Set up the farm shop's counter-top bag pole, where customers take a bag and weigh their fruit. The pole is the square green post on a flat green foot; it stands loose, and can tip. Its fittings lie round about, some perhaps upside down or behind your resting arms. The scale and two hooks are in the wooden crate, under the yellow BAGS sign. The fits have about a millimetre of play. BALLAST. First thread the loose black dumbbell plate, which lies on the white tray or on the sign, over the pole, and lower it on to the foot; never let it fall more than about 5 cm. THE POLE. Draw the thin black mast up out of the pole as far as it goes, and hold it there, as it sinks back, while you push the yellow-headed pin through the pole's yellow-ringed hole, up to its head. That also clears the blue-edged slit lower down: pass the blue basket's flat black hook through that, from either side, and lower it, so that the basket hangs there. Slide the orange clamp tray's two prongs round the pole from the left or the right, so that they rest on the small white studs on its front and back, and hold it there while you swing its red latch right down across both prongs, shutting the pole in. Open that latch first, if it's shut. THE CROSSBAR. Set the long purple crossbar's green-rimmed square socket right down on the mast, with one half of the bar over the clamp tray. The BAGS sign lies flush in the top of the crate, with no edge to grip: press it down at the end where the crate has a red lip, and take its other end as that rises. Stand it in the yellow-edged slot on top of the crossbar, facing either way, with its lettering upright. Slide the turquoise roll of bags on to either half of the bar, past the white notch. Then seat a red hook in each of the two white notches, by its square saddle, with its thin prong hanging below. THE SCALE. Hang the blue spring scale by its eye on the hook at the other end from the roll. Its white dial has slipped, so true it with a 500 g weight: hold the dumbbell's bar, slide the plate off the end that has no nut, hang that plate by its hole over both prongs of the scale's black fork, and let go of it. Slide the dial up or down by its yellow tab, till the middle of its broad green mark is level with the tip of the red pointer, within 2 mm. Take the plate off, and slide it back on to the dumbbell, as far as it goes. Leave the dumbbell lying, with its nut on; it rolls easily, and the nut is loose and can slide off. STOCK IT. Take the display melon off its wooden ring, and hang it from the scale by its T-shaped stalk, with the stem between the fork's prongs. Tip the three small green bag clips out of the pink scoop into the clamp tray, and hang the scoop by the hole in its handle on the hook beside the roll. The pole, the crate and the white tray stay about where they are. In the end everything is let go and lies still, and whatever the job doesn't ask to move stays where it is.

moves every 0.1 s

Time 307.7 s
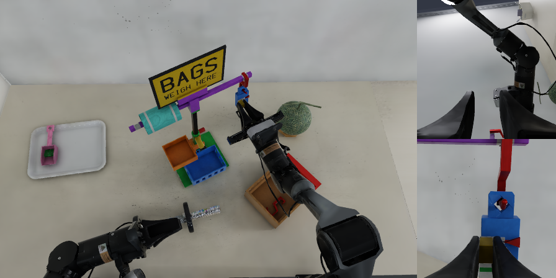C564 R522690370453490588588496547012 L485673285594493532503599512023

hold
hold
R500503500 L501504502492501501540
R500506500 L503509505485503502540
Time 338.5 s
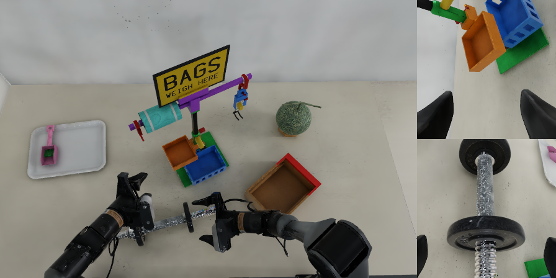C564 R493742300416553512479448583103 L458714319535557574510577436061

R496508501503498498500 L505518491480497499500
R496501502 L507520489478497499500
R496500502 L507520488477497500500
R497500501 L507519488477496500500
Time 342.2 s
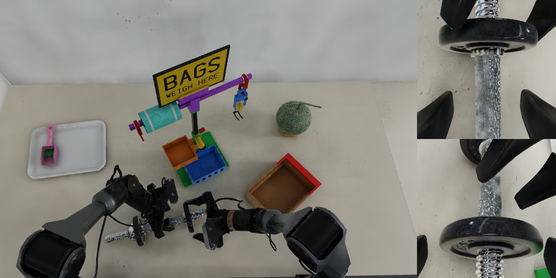C564 R487749303418556512477448582104 L471747302541590485526473407061

R490504504 L505513496
R491503504 L504511497
R493501503 L502509497
R493500502 L502508497
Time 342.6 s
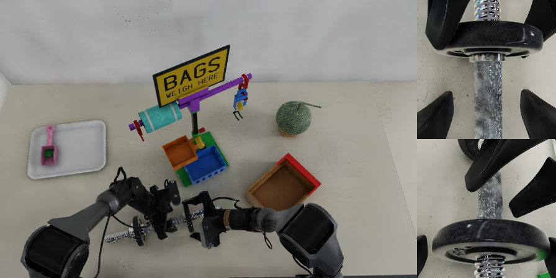C564 R485752303418556512477448582104 L473750302541590486526473407061

R493500502 L502508497
R493500502 L502509497
R493500503 L502509497
R495499502 L501507497
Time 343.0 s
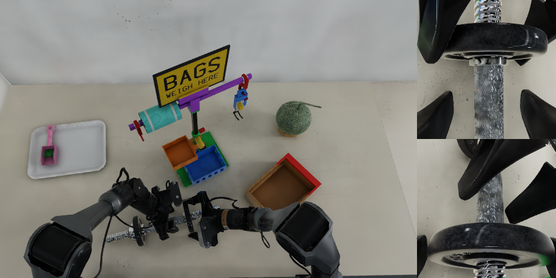C564 R484753304418556512477448582104 L474752302541590486526473407061

R496498502 L500505497
R497497501 L499504497
R497496501 L499504497
R498496500 L499503498
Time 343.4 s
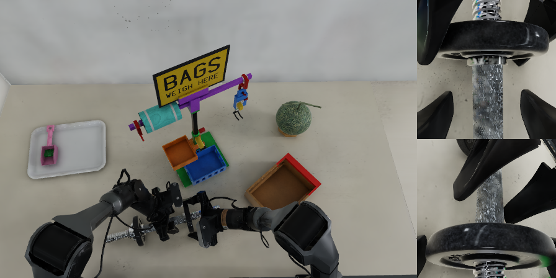C564 R483753304418556512477448582104 L474753301540590486526474407061

R498496500 L499502499
R498497500
R499498500
hold
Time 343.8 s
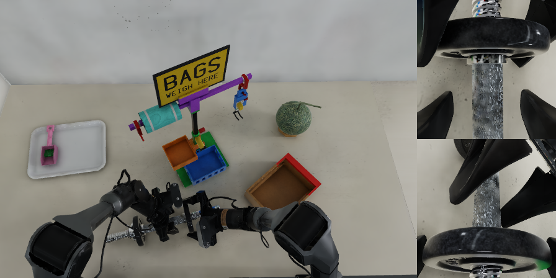C564 R483752304417554512477447582104 L474753301540591486527474407061

hold
hold
R500500500500500500460 L500500500500500500460
R500500500500500500460 L500500500500500500460
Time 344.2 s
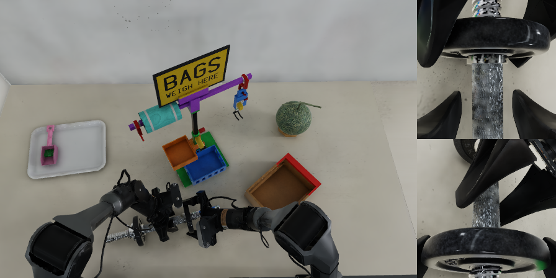C564 R483752304417554512478447582096 L474753301540591486527474407036

R500500500500500500460 L500500500500500500460
R500500500500500500460 L500500500500500500473
R500500500500500500460 L500500500500500500476
L500500500500500500476
L500500500500500500476
R499498500 L500498500501500498490
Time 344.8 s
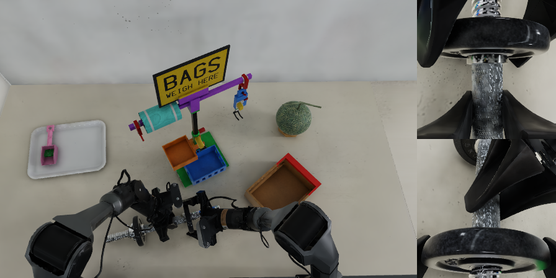C564 R483752304417554512478447582096 L474753301540590486526474407024

R499495500500500498490 L499496501501500497490
R498494500501500497490 L499495501501500496490
R497492500501500497490 L499494501501500496490
R498492500 L499495500501500497490
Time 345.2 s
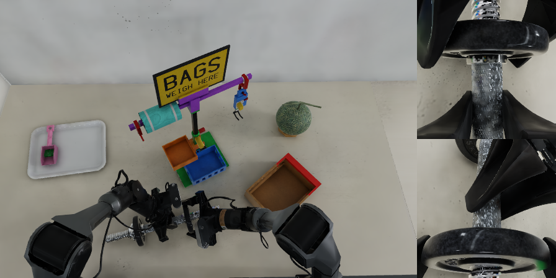C564 R483752304419557513476447581096 L474753301543589486526474407024

R498492501 L499495500
R498492501 L499495500
R498492501 L499495500
R498492501 L499495501
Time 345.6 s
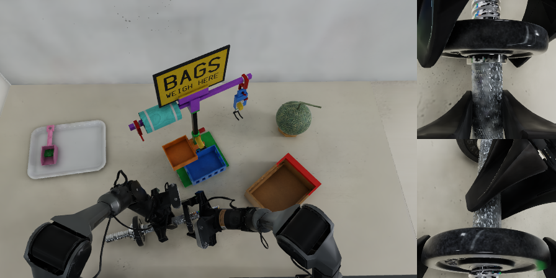C564 R483752304419558513475448581096 L474753301543589487525474407024

R498492501 L500495501
R498492501 L500495501
R497492501 L501496501
R497493501 L501496501
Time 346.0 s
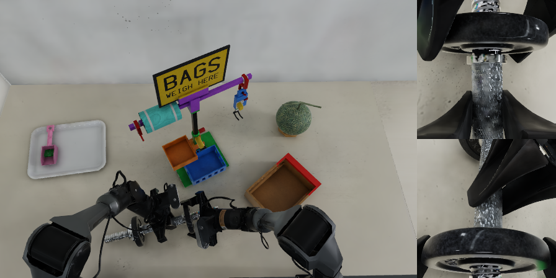C564 R483752304420559513474448582096 L473753301543589487525474407024

R496493501 L502496501
R496493501 L502496501
R503494503501500504490 L502496501
R510495505501500506490 L502497501
R514496505501500507490 L502497502
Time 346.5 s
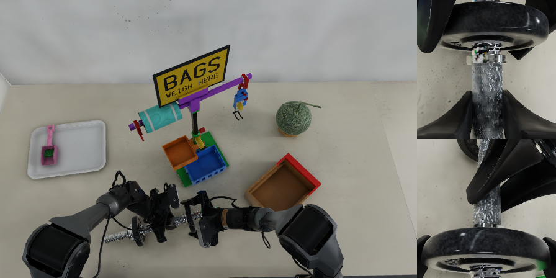C564 R485752304419557513476448582096 L473752301544589487525474407024

R517497505501500507490 L502498501
R521498505501500505490 L502499501
R524499506501499503490
R527500506
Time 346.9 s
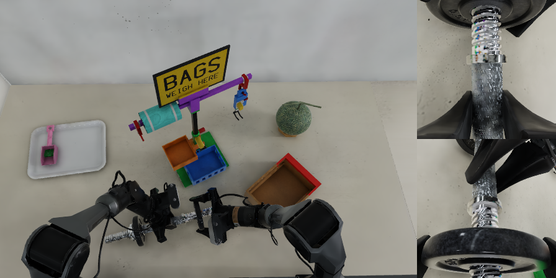C564 R491751307416553513479447582096 L473752301544589487525474407024

R528500506
R529500505
R529501505
R530501504
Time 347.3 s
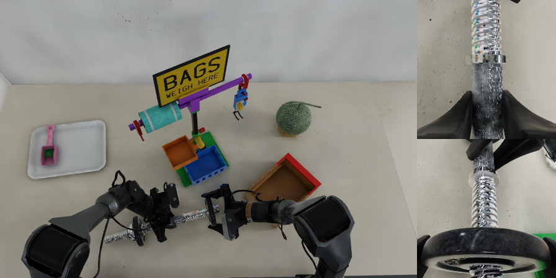C564 R501750310416552513479446582096 L473752301544589487526474407024

R530501504
R529502503
R529502502
R528492505504504499490
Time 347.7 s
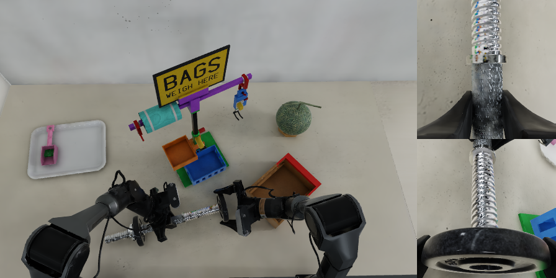C564 R510749313415552514480445581096 L473752301544589487526474407024

R527482509509508498490
R522474511513511497490
R519472513515514496490
R520471515514518497490
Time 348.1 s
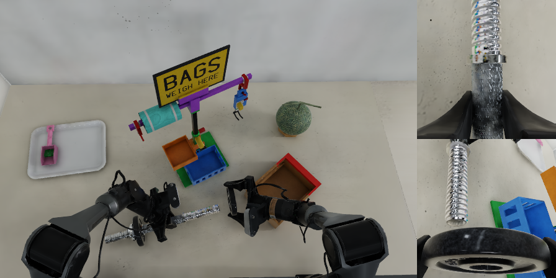C564 R516739317419549532488432572096 L473752301544589487526474407024

R522471517514520497490
R524471516512521499490
R526470516512521499490
R528470515510522501490
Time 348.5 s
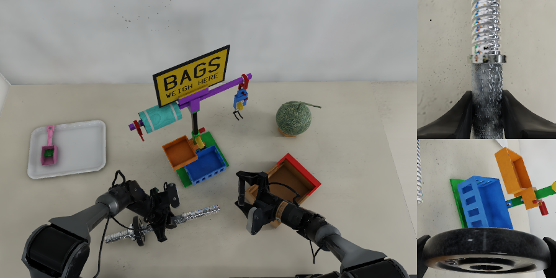C564 R523727322428542556502421561096 L473752301544589487526474407024

R530470515509523502490
R533472514506524504490
R535473513505524505490
R536475511502524507490
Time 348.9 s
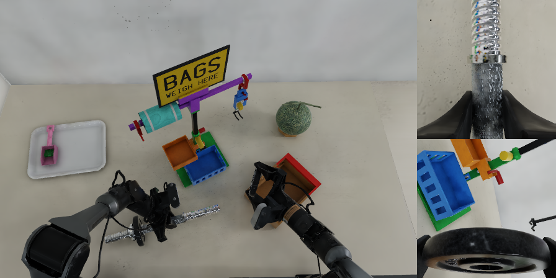C564 R533716326444532576520416550096 L473752301544589487526474407024

R536477509501523509490
R534480508498522511490
R532482507496521512490
R529486506493519513490
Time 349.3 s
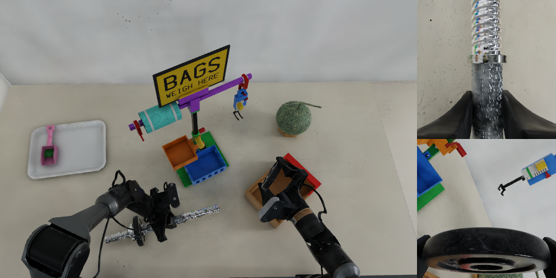C564 R544709328461528588541420544096 L473752301544589487526474407024

R526487506492518514490
R521488507491516516490
R517489507490515517490
R510492508489512517490
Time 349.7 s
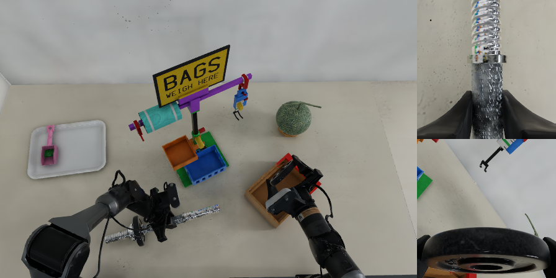C564 R551707329472533590562434543096 L473752301544589487526474407024

R505494508488510517490
R499495508486508518490
R495496509485507519490
R491498512485505519490
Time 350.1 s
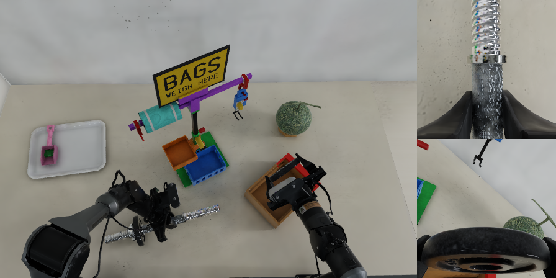C564 R550706330474542587576454545096 L473752301544589487526474407024

R489500513485504518490
R490501511489502513490
R491500510491500511490
R491500509493498508490
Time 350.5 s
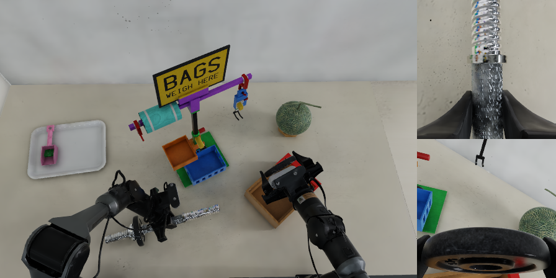C564 R547706332471549582584472546096 L473752301544589487526474407024

R490500510494497507490
R491500510495498507490
R491499510495498507490
R491500509495499506490
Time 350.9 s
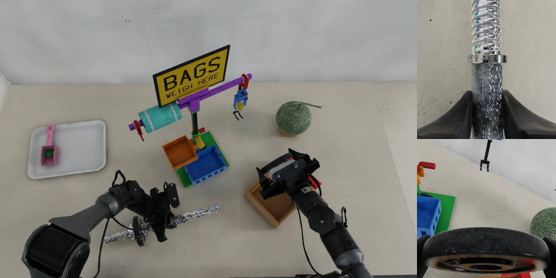C564 R545706335467550580586481547096 L473752301544589487525474407024

R492500506496498504490
R494501504497498502490
R495501502497498501490
R495501502497498501490
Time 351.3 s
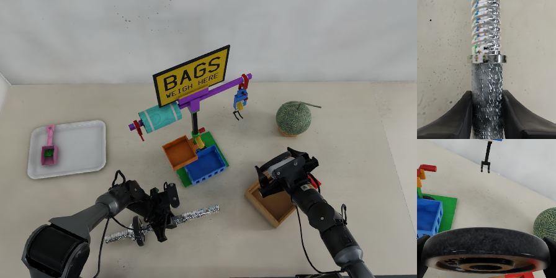C564 R545706335466551579586483548096 L473752301544589487525474407024

R495500502498498501490
R495501502498498501490
R497501502
R498500501
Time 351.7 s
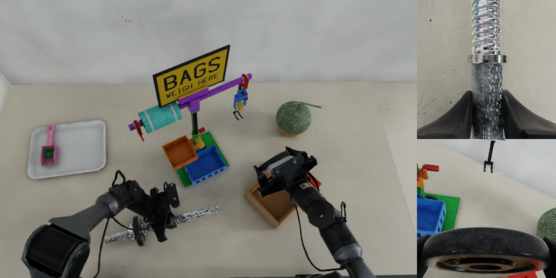C564 R544706336465552578586485549096 L473752301544589487525474407024

hold
hold
hold
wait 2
R492502508495499506490
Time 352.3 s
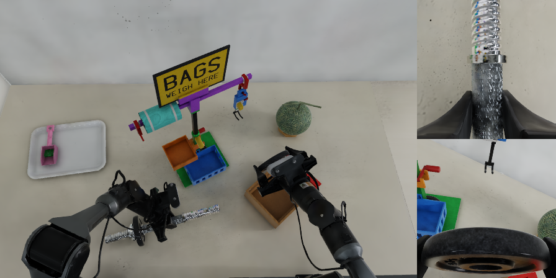C564 R543706336464552577586486549096 L473752301544589487525474407024

R484503515490499512490
R478504522486499517490
R476504526485499519490
R477508530485499520490
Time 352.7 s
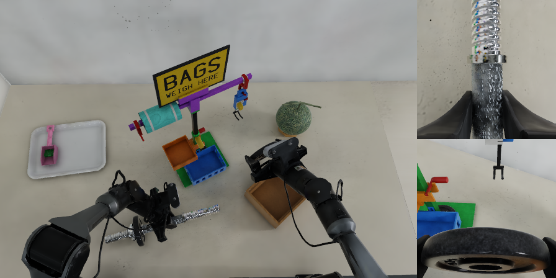C564 R537708344455557569586506551096 L473752301544589487525474407024

R478510532485499521490
R484508522490499515490
R485509522491499514490
R485512524491498514490
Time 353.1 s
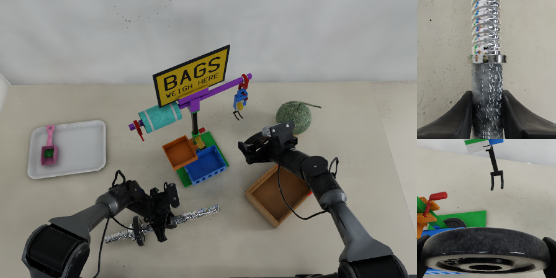C564 R533712354448558563585526546096 L473752301544589487525474407024

R485512525491498515490
R485510522493498513490
R486506518495498510490
R486502515497497508490
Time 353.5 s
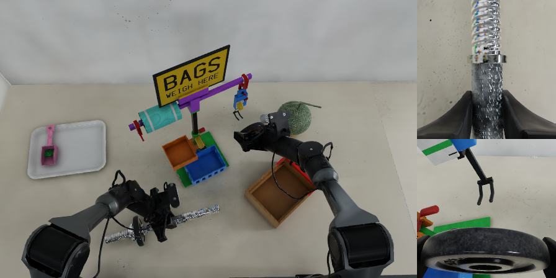C564 R530718363443558558582538543096 L473752301544589487525474407024

R487500511497497507490
R489499507498498507490
R489496504498498506490
R489495503499498505490
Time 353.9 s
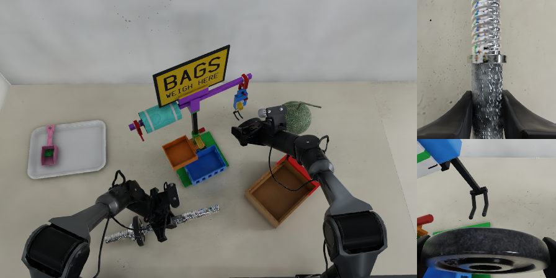C564 R528720368442557557581541542096 L473752301544589487525474407024

R488493502499498505490
R487493501499497504490
R486494501499497503490
R487495500500497503490
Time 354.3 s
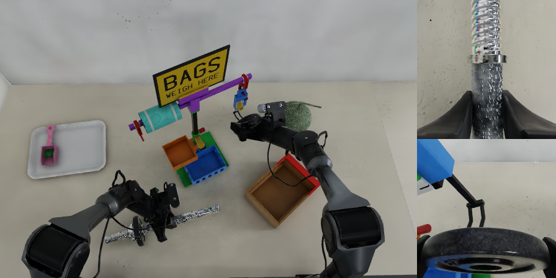C564 R527719371441557558581542541096 L473752301544589487525474407024

R488495497500497503490
R490495495500497503490
R491494495500497503490
R492494495500498503490
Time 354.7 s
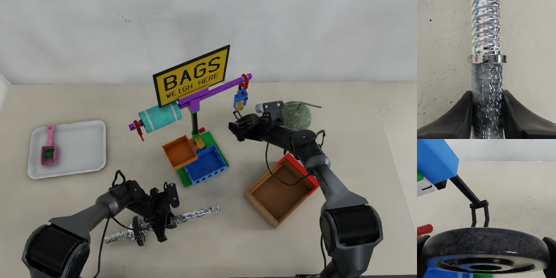C564 R526720371441557557581542542096 L473752301544589487525474407024

R492494495500498503490
R493494495500498503490
R495495496
R496496496
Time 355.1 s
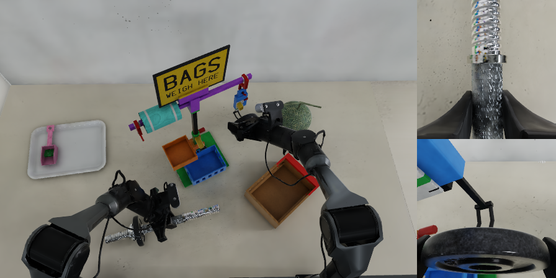C564 R525719370439556556579544542096 L473752301544589487525474407024

R498497497
R499499499
hold
hold
